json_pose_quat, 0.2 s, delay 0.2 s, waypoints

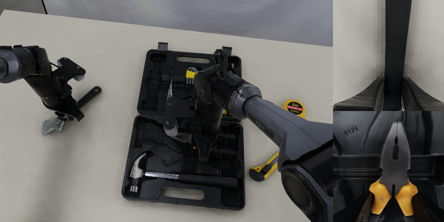R 342 -29 44, -1 1 -100, 100 3 0, 43. L 380 321 17, 9 -7 -99, -50 -87 2, 20. Camera -7 -2 715, 52 9 -85, 17 -99 0
{"right": {"position": [0.342, -0.029, 0.044], "rotation": [0.004, -0.697, -0.717, 0.000], "gripper": 0.043}, "left": {"position": [0.380, 0.321, 0.017], "rotation": [0.024, 0.964, -0.258, 0.053], "gripper": 0.020}}

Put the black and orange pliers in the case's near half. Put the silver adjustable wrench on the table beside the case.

{"right": {"position": [0.343, -0.029, 0.045], "gripper": 0.060}, "left": {"position": [0.379, 0.322, 0.017], "rotation": [0.021, 0.965, -0.257, 0.052], "gripper": 0.038}}
